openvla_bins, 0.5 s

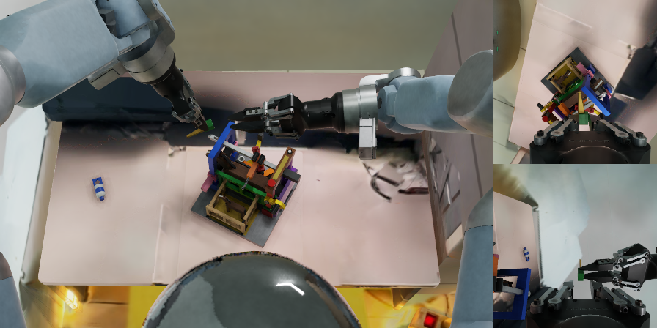R -20 -73 1095, -98 8 18, -19 -52 -83, 25. L -75 -69 1097, 35 45 82, -32 -77 56, 15. Camera 1215, 0 -43 -90

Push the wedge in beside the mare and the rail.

109 129 132 129 128 128 61 129 128 128 128 128 128 0
